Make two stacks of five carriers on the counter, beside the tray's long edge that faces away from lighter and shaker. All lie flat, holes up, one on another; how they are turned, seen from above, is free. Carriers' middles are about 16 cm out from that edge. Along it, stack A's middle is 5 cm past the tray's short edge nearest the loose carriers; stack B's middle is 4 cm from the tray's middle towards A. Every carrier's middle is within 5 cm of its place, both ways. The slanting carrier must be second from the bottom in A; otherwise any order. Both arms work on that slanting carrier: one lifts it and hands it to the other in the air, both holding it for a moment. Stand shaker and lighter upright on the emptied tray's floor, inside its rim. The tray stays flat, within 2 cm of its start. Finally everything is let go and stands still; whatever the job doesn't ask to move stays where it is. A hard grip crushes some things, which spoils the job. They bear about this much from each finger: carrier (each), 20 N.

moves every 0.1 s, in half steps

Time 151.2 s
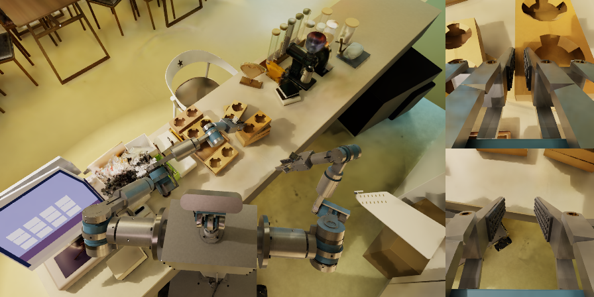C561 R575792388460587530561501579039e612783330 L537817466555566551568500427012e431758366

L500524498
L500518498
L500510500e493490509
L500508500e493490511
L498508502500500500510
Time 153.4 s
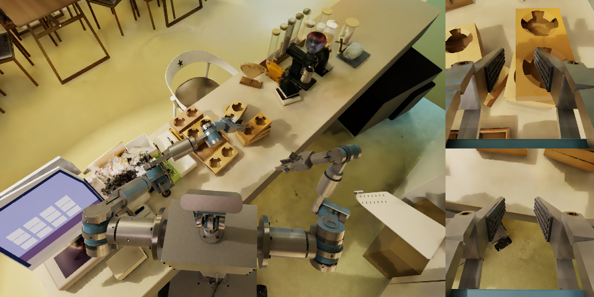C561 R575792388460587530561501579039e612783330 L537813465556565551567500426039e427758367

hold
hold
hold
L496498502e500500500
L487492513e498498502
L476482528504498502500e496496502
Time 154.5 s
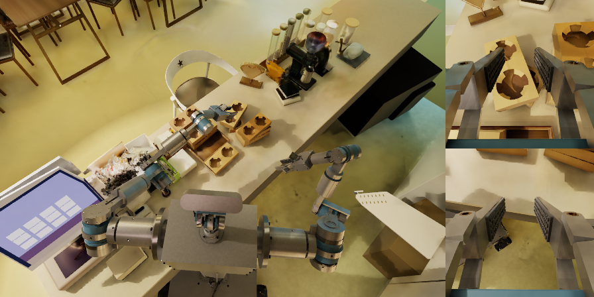C561 R575792388460587530561501579039e612783330 L518802482552563558571507430039e424757368

L399460569504492504500e492492505
L388466566504492506500e492494503
L380468561504492504500e490496503
L373478553502492504500e490496501
L367486546500492504500e492494503
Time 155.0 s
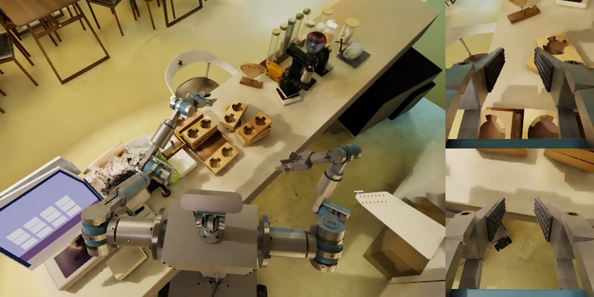C561 R575792388460587530561501579039e612783330 L486794498544563564575513435039e422756369

L368494536498494504500e494494500
L371504523498494502500e496494500
L377514513496496502500e496498498
L386526500e498494500
L397528491494500498500e500496498
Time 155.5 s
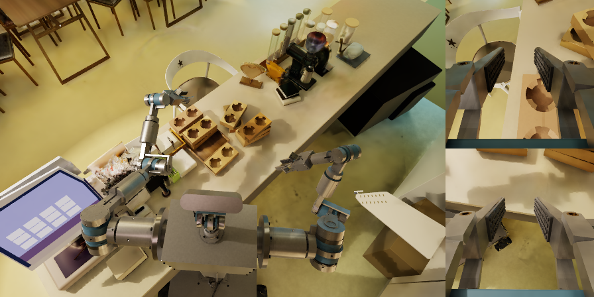C561 R575792388460587530561501579039e612783330 L453798502541566563576514436039e421755369

L408536481494500496500e500494500
L422538474494502496500e506496498
L435544467494502496500e504494498
L451542463494504494500e506496498
L461540463494504494500e504494500
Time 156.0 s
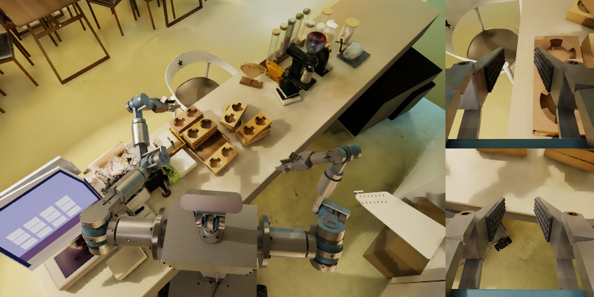C561 R575792388460587530561501579039e612783330 L436809494545568558574508433039e422754368

L475536462495506492500e508494499
L483536461497506492500e506494500
L492530467497504492500e508494499
L496524470498504494500e504494500
L500518476498504496500e504496500
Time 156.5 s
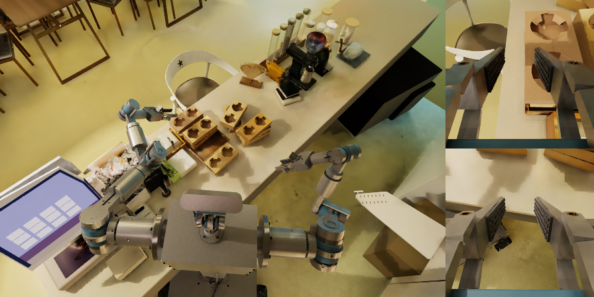C561 R575792388460587530561501579039e612783330 L432817485551567554571503430039e423752368

L501512482500504496500e502496500
L499506490e500498500
Le500500500
hold
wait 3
L504512500
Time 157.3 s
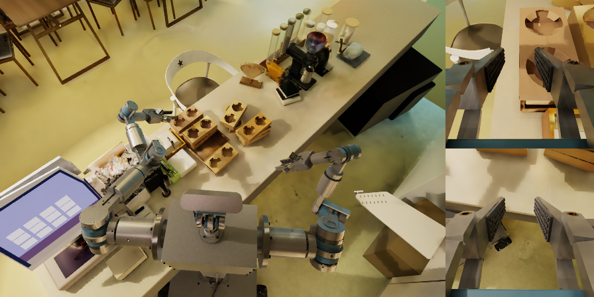C561 R575792388460587530561501579039e612783330 L432819483553566553570501429039e424752368

L510520497498500498500
L508516497
L504516500e486520495
L502520502e483524493
L502522500
